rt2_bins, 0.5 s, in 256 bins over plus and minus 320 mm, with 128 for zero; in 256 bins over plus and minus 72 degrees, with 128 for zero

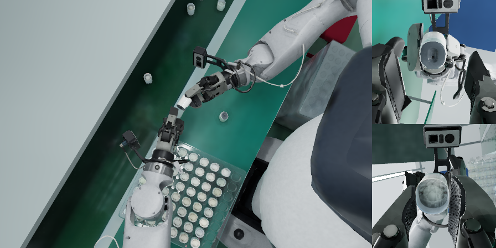R 367 -94 216, 57 82 9, -15 21 -97, 26. L 374 -26 232, 26 -94 -24, 15 -21 97, 46. Camera 266 103 1011, 9 -16 -98, -88 -48 0

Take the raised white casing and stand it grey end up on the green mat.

0 128 128 128 127 128 128 255 128 127 127 128 128 128 155
